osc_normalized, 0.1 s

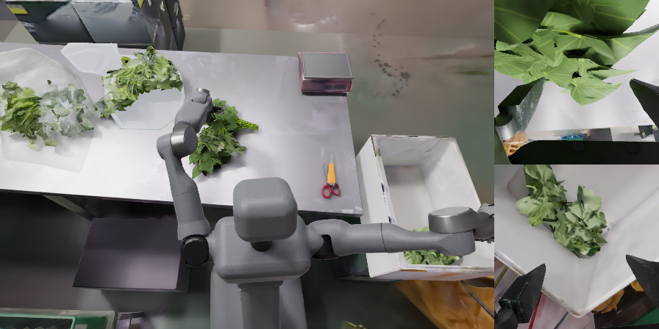R 29 -858 210, -3 -2 -100, 75 -66 -1, 87. L 782 193 94, 52 -9 -85, 24 97 4, 88. Camera -182 50 1251, 47 -2 -88, -5 -100 -1

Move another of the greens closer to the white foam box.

[0.000, 0.000, 0.000, 0.000, 0.000, 0.000, -1.00, 0.009, 0.006, -0.042, 0.009, -0.001, -0.003, -1.00]
